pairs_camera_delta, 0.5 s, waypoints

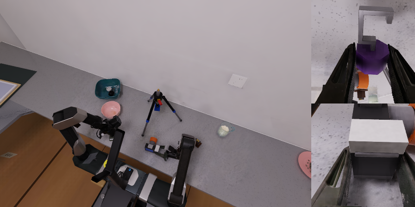R 15 323 1156, -92 -13 36, 33 -76 56, 42. L -252 229 1165, 33 49 81, 0 -86 52, 31. Camera 1152, 0 -59 -81

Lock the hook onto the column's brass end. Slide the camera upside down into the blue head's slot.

R: position x=+0 y=+0 z=+0 grip=-42 | L: position x=+104 y=-120 z=-56 rotation rx=+23.0 ry=+21.1 rz=+1.6 grip=-31
